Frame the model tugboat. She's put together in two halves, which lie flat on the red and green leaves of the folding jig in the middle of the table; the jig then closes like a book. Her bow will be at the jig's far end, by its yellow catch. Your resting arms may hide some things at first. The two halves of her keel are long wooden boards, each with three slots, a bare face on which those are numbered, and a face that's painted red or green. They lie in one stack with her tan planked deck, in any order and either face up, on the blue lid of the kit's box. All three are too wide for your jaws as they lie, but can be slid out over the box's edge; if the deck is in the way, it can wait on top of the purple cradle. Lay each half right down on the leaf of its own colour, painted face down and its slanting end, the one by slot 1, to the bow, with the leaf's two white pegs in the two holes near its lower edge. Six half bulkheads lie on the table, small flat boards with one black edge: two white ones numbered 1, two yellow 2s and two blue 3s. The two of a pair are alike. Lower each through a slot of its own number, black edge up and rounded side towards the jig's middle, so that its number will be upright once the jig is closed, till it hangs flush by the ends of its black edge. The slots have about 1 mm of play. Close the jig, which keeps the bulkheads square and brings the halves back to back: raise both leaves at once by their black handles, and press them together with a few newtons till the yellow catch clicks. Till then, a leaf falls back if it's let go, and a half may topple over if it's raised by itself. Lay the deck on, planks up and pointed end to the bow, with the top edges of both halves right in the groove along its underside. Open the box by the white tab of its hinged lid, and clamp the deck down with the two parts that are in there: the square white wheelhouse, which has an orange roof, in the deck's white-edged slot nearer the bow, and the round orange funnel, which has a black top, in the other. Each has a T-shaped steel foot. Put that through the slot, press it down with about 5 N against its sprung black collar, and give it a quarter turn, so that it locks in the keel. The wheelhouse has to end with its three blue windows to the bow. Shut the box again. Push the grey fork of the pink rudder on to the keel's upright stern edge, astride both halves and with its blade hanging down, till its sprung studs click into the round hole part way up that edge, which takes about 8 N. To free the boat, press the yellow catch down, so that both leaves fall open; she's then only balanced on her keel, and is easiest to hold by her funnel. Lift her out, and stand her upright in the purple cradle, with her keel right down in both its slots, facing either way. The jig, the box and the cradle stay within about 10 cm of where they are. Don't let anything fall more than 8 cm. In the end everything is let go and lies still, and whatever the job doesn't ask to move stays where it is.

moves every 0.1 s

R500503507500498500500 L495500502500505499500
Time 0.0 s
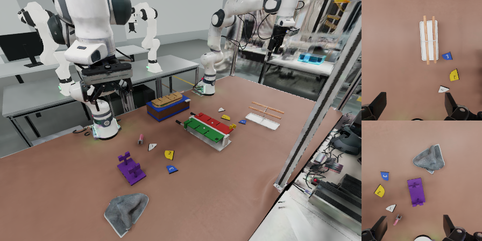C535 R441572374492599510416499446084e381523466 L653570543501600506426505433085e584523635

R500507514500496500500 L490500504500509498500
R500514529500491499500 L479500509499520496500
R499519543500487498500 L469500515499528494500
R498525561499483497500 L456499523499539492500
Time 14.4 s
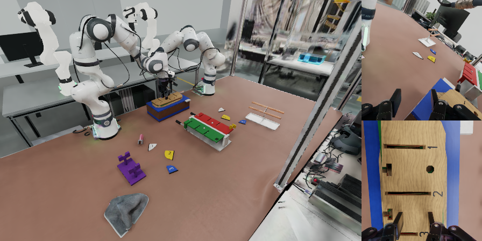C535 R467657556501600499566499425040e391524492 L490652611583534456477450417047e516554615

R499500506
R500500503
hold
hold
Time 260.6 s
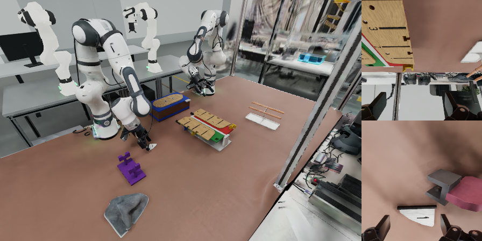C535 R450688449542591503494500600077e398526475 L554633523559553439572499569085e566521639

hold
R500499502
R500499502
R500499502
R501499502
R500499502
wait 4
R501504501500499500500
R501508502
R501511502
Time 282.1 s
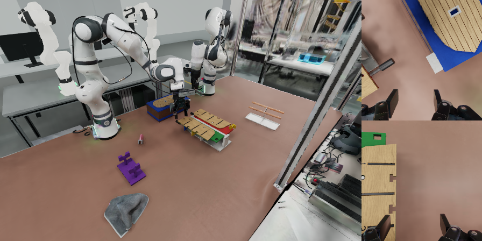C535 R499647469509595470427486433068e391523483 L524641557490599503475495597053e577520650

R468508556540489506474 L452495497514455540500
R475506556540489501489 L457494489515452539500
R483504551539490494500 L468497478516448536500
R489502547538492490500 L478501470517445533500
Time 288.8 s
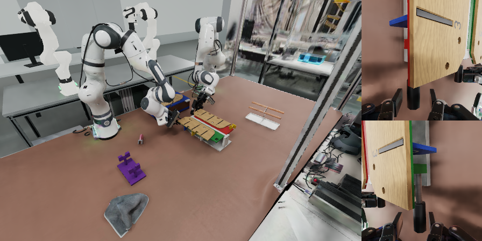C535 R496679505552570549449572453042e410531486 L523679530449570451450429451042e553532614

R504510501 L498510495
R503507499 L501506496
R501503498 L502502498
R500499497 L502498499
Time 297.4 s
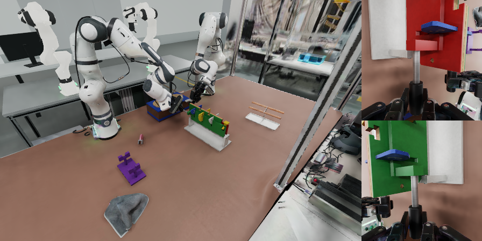C535 R501656510553571546448570452021e393524487 L518655525451571450449430450021e562524628

R494501495502498501490 L506501506
R494501495 L506501506
R494501495 L506501506
R494501495 L506501506
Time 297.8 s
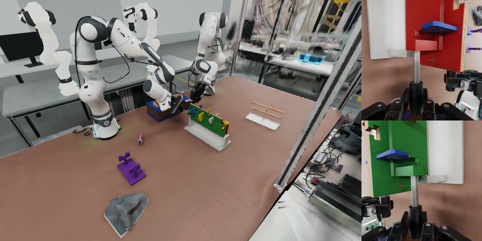C535 R501656510553571546448570452021e393524487 L518655525449570450450429451021e562524628

R494501495 L506501506
R494501495 L506501506
R497501498501499500490 L503500503
R500500500500500500490 L500500500500500500490
R500500500500500500524 L500500500500500500525
R500500500500500500523 L500500500500500500525
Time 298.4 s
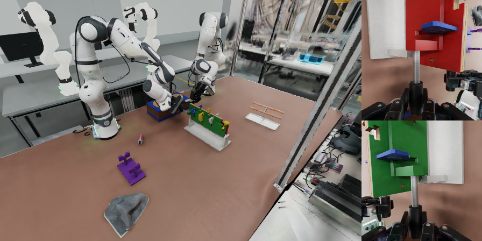C535 R501656510553571546448570452025e393524487 L518655525449570450450429451025e562524628

R500500500500500500523 L500500500500500500524
R500500500500500500515 L500500500500500500516
hold
hold
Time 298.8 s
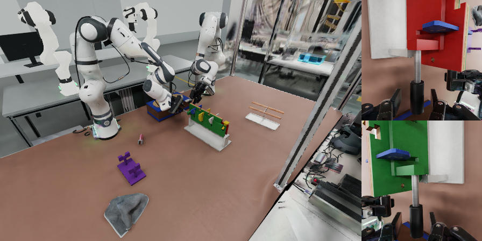C535 R501655510553571546448570452044e392524486 L518655525449570450450429451045e563524628

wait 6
R496495496 L503494503
R492490492 L508488507
R483478486500498499500 L515477516501502500500
R474468481500496499500 L522468526502504500500
R466462482500488496500 L520464533506509501500
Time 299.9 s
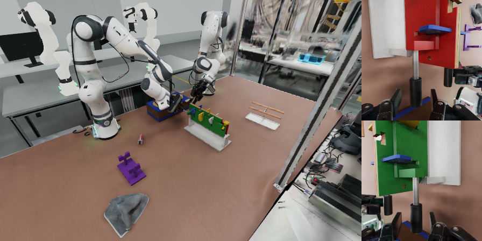C535 R499651506553571546450570449044e386522485 L521650528448571453448429452045e567523633

R461458486501481492500 L515464538508513502500
R458461494501469488500 L505468541512520503500
R456467498500461485500 L496473543516526505500
R454474502500453480500 L490478547521534502500
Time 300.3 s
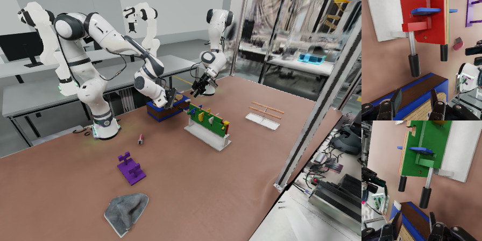C535 R489639504546565560476574438044e372520482 L521640539437573474439433458045e578521645

R453480503500449477500 L489481549524539498500
R452490503502446476500 L489486548524543491500
R453498502503445475500 L487490544523545485500
R456510501506446475500 L487500540520547478500
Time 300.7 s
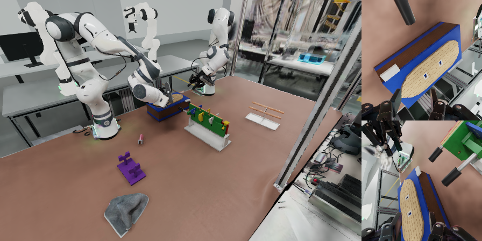C535 R474633507525553581532574441044e370521478 L518632558439576521421443478045e579521645

R461522499507446476500 L485511537517548474500
R464538496509448479500 L482523535511548470485
R466549494510449481500 L480531535507548469485
R469554492510453485500 L481537535500548469486
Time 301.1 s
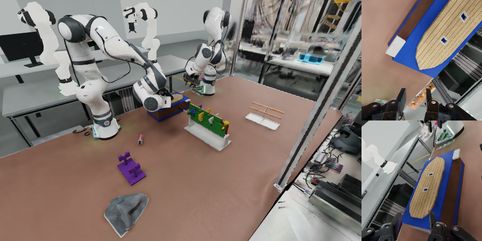C535 R462638509495543590574562474044e387523476 L513636573477583550408464517031e569522636

R471554491511457487500 L482538536495547471500
R476548490510464491500 L485538532491542476500
R479541491509469493500 L487536529489538480500
R483531491507476496500 L489533521488531486500
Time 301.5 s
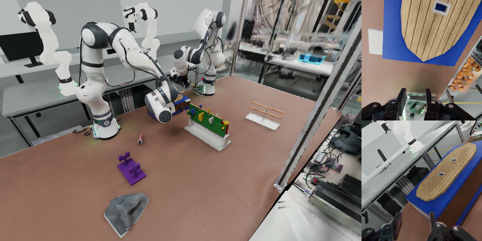C535 R456651510471537588585552507044e408530476 L508645586518587546420486559031e560523634

R486522490505481498500e535522492 L492532516488526489500
R489514489502487501500e522515492 L495527510490519492500
R492508488501492502500 L496522505491513494500
R493505487500495503500 L497516499493507496500
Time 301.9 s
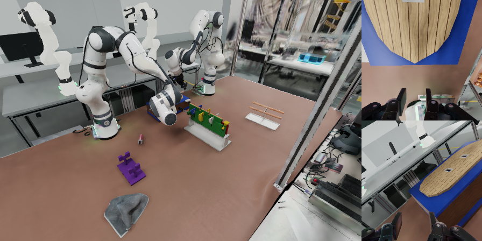C535 R454654510464535586586548516044e413534475 L507651592532588535433495574031e558523636

R493505487500495503500 L498512495495504497500
R492505488500495504500 L498510493495502497500
R491505489500495504500 L498509493496501497500
R494506492500496503500 L497509493496501498500
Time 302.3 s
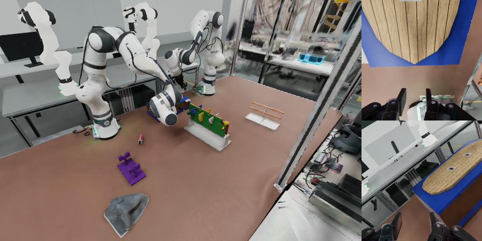C535 R453654508461535585585549519044e414534474 L507651592533589533435496576031e557523636

R497506494500498503500 L497509494496501498500
R499505497 L497508495497500498500
R500502499 L497506498498500498500
L498504499
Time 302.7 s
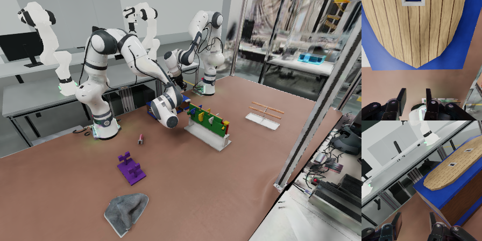C535 R452656507459534585584551520044e416536473 L507653591534589530435499576031e556523635

L498501498
R500497501 L499499498
R500498501 L499497498
R499498501 L499497498
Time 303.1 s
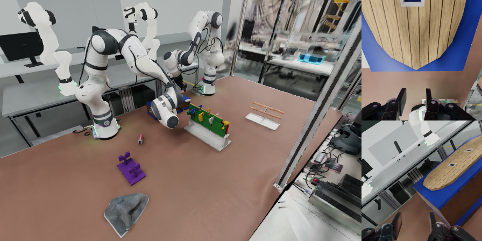C535 R453656507459534585584551520044e416536473 L507654591535589530435500576031e556524635

R499498501 L499497498
R499498501 L500498499
R499498501
R499498501
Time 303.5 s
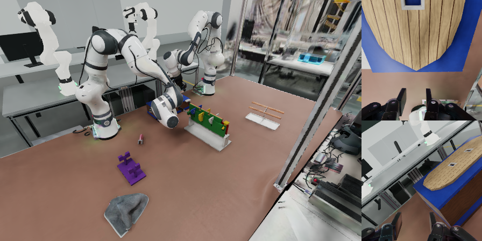C535 R453656507459534585584551520044e416536473 L506654590534589530435500576031e556524635

R499498501
R499498501
R499498501
R499498501
R498499501
R498500501
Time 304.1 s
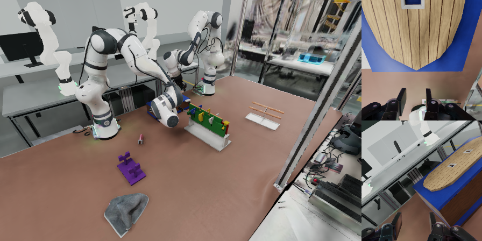C535 R453655507459534585584551520044e416536473 L506654590535589530435500576031e556524635

R498501501
R498501500
hold
hold
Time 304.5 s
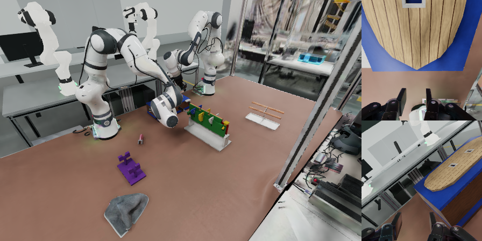C535 R452655507459534585584551520044e416535473 L507654590535589530435500576031e555524635

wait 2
L499505500
L498511499
L498517499
L497522498
L496524497499499501500
L495524497
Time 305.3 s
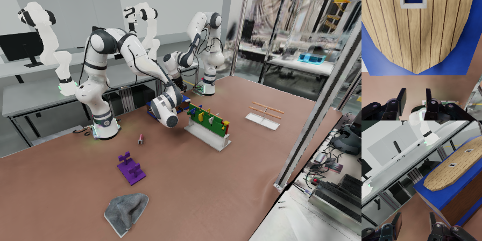C535 R452655507459534585584551520044e415535474 L507657590536588531435500576031e553525633

L495520497
L495517498
L495514498
L495513498
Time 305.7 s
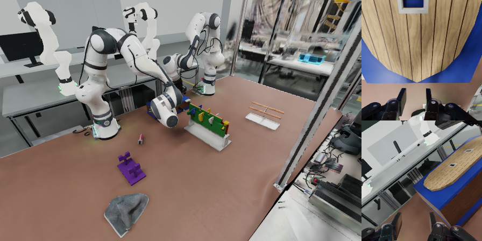C535 R452655507459534585584551520044e415535474 L507661590536588531435500576031e551526632

L495510498
L496508499
L496507499
L495506499
L495506499
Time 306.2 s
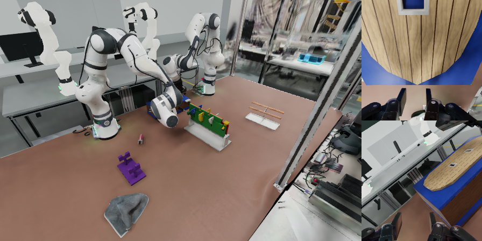C535 R452655507459534585584551520044e415535474 L506662590536588530435500576031e550526631

L495506499
L497506500
L498505501
L499503502
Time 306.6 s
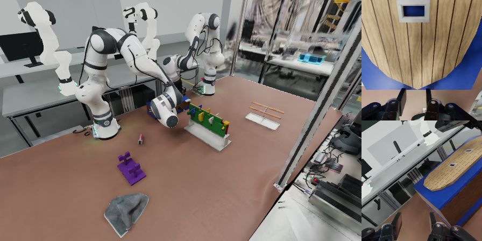C535 R452655507459534585584551520044e415535473 L506663589535589529435501576031e550526631

L500501503
L500500503
L500499503
L500499503
L499499503
L499499502
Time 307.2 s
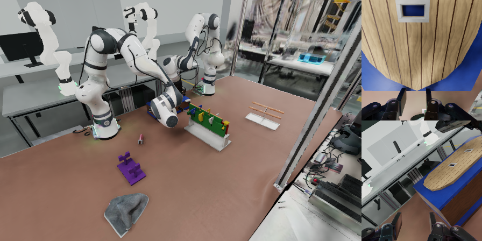C535 R452655507459534585584551520044e415535473 L505664589535589530434500575031e550526631

L500499502
L500498501
hold
L500498501
L500498501
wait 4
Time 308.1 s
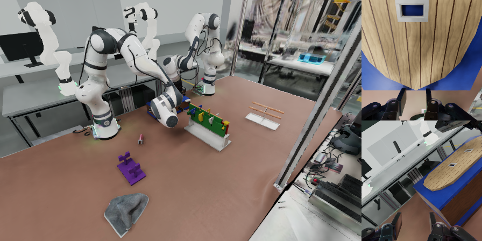C535 R452655507459534585584551520044e415535473 L505663589534589530434500575031e550526631

L500498501
L500499500
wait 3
L497502497499500501500
L494503494498500502500
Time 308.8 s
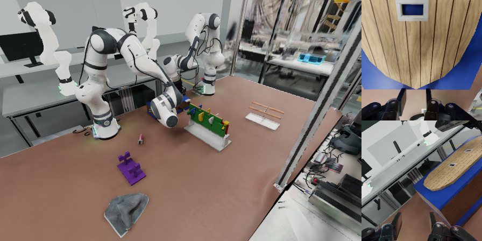C535 R452655507459534585584551520044e415535473 L505663589534589530434500575031e550526631

L490504491497500503500
L488505489496500504500
L486504488496500505500
L486504488496500505500
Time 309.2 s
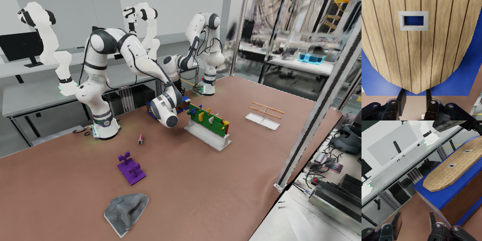C535 R452655507459534585584551520044e415535473 L502664587530592527434500575031e550526631

L485504487495500505500
L484504486495500506500
L484503486495500506500
L484503486495501505500
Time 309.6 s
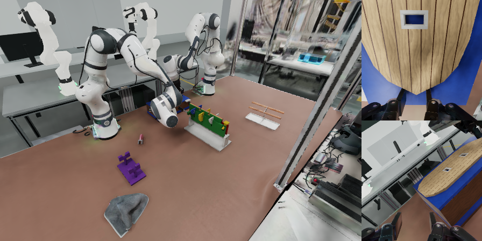C535 R452655507459534585584551520044e415535473 L498664583525594522434500575031e551526631

L485503487495501505500
L485503487496501505500
L485503487496501505500
L485502487496501505500
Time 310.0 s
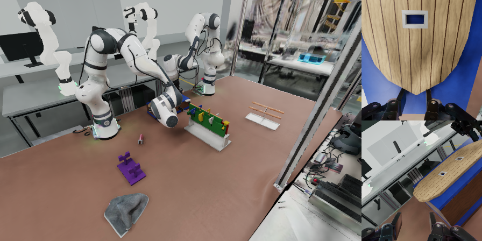C535 R452655507459534585584551520044e415535473 L495664580521596518434500575031e551526631

L484502487495501506500
L484502487495501506500
L485502488496501505500
L486502489496501505500
